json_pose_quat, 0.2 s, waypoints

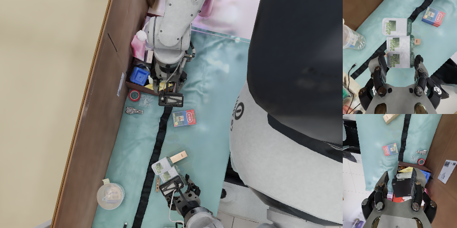R 299 -100 220, -6 34 -94, 98 18 0, 61. L 199 191 121, 48 -46 -74, -70 -71 -2, 72. Camera 233 123 1148, 4 -15 -99, -97 -24 0
{"right": {"position": [0.299, -0.100, 0.220], "rotation": [0.136, -0.631, -0.756, -0.112], "gripper": 0.061}, "left": {"position": [0.199, 0.191, 0.121], "rotation": [0.129, 0.863, -0.357, 0.334], "gripper": 0.072}}

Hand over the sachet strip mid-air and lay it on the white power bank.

{"right": {"rotation": [0.136, -0.630, -0.756, -0.113], "gripper": 0.060}, "left": {"position": [0.174, 0.203, 0.114], "rotation": [0.107, 0.889, -0.286, 0.340], "gripper": 0.066}}
